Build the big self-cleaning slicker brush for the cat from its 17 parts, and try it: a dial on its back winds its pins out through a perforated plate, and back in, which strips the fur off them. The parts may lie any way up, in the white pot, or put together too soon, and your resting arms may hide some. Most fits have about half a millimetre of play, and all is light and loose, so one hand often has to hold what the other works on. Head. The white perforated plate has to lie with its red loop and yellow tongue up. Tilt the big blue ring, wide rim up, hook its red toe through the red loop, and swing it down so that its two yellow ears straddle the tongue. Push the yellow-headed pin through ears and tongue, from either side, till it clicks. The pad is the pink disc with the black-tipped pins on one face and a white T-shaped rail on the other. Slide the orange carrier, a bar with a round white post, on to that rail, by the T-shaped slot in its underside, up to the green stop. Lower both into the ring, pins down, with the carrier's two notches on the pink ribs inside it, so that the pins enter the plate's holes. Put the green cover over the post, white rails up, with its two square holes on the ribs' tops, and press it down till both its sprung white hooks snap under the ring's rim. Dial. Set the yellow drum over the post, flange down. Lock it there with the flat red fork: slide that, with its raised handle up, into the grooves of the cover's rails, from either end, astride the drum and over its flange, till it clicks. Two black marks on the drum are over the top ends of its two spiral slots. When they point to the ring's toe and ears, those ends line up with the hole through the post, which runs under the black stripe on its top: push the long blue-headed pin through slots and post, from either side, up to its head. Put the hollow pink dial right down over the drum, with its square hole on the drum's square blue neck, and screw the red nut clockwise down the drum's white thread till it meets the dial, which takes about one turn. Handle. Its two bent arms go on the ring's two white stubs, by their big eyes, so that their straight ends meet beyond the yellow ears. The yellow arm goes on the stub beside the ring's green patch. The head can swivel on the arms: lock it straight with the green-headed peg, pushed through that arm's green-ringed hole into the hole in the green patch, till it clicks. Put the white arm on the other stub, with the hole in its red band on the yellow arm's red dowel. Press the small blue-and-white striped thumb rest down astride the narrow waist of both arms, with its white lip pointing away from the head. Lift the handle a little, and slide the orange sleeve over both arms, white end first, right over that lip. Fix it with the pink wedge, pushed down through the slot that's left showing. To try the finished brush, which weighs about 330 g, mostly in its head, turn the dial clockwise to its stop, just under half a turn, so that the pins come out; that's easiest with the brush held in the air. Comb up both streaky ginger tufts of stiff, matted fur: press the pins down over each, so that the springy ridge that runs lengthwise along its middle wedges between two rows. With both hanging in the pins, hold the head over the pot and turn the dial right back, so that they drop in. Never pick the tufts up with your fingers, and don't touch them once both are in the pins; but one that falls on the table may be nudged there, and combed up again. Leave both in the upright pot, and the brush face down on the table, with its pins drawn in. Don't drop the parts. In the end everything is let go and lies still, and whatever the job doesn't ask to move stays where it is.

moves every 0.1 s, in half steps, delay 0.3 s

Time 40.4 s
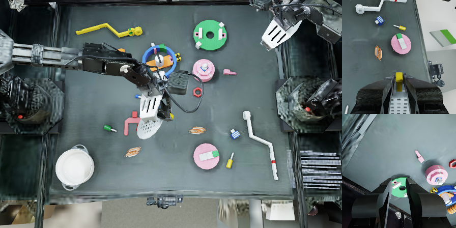C576 R577703356485598513431499428021 L503702295549578460522534592010

L504452508517526468491
L503454507517526468491
L502454508519524469491
L502452508519524469491
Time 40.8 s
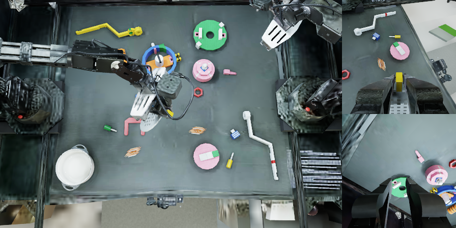C576 R577703356485598513431499428021 L503694296555573459543517589010

L500452507522524469491
L500454507522522469491
L500454507522522469491
L499456509522520469491
